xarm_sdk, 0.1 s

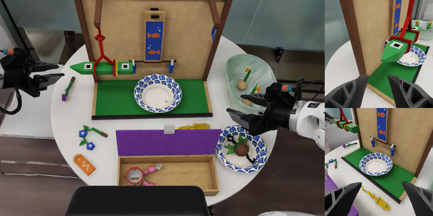R 388 -267 253, 67 58 -47, 65 -76 0, 55. L 529 236 225, 55 -71 -44, -80 -60 -3, 25. Camera 3 -3 847, 53 -8 -84, -6 -100 6
right.set_servo_cartesian([387.6, -266.7, 253.0, 179.7, -61.7, 41.2])
right.set_gripper_position(662)
left.set_servo_cartesian([528.9, 236.2, 224.7, -175.9, -64.0, -56.8])
left.set_gripper_position(306)

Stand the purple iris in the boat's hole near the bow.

right.set_servo_cartesian([387.8, -266.9, 253.1, 179.7, -61.7, 41.2])
right.set_gripper_position(663)
left.set_servo_cartesian([527.4, 243.2, 206.1, -177.1, -64.9, -50.8])
left.set_gripper_position(311)
